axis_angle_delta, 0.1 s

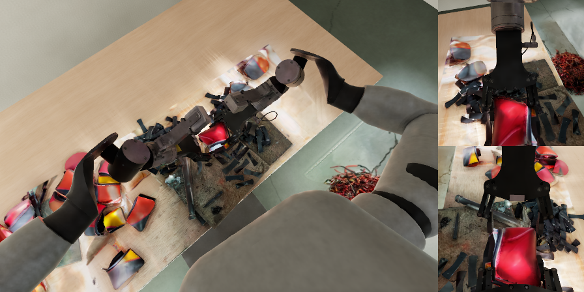R 354 -146 152, 10 80 -60, 99 -5 9, 56. L 354 -84 163, 1 -69 -72, -100 6 -7, 70. Camera 132 19 834, 26 -19 -95, -59 -81 0

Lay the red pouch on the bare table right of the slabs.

right position: 0.3 -3.4 -0.3; rotation: 0.01 0.31 -0.95 3.3; gripper: 1.5
left position: -0.4 3.6 1.9; rotation: 0.22 -0.11 0.97 0.4; gripper: 7.0
